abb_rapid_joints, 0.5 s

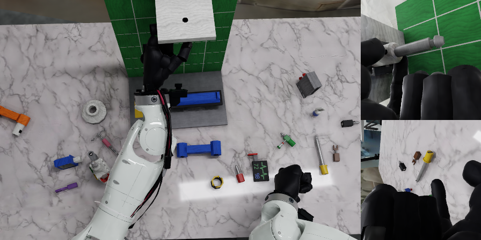R joints -64 -22 4 -123 -105 42 73, 283 -348 81, -15 -49 -86, -96 27 1, 36, tips -21 -133 199, -8 -174 194, -30 -137 94, -13 -136 82, 2 -128 80. L joints 71 -98 -65 -75 18 -10 31, 585 -39 379, 31 -81 49, 94 35 -1, 21, tips -30 151 185, -20 170 179, -29 139 85, -18 136 76, 1 130 70. Camera 165 -24 1124, 29 0 -96, -2 -100 0
T_ROB_R: MoveAbsJ [-63.9,-22.1,4.3,-123.4,-104.7,42.2,72.9], vmax, fine, tool0;
T_ROB_R: g_MoveTo 35.6;
T_ROB_R: Set_thumb [-20.7,-133.3,199.3];
T_ROB_R: Set_index [-8.2,-173.8,193.9];
T_ROB_R: Set_middle [-29.7,-137.5,94.5];
T_ROB_R: Set_ring [-13.3,-136.2,82.5];
T_ROB_R: Set_little [1.9,-128.4,80.1];
T_ROB_L: MoveAbsJ [70.9,-97.9,-64.6,-75.0,18.2,-10.0,31.3], vmax, fine, tool0;
T_ROB_L: g_MoveTo 21.3;
T_ROB_L: Set_thumb [-29.9,151.1,184.7];
T_ROB_L: Set_index [-20.0,170.1,179.2];
T_ROB_L: Set_middle [-28.9,138.8,85.5];
T_ROB_L: Set_ring [-17.9,135.7,75.6];
T_ROB_L: Set_little [0.9,130.2,69.6];

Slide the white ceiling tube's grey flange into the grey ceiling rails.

T_ROB_R: g_MoveTo 38.9;
T_ROB_R: Set_thumb [-19.9,-133.9,199.0];
T_ROB_R: Set_index [-7.8,-173.1,193.6];
T_ROB_L: MoveAbsJ [71.8,-97.6,-64.3,-76.3,18.4,-9.4,31.4], vmax, fine, tool0;
T_ROB_L: g_MoveTo 0.0;
T_ROB_L: Set_thumb [-29.5,150.8,184.8];
T_ROB_L: Set_index [-20.1,170.2,179.3];
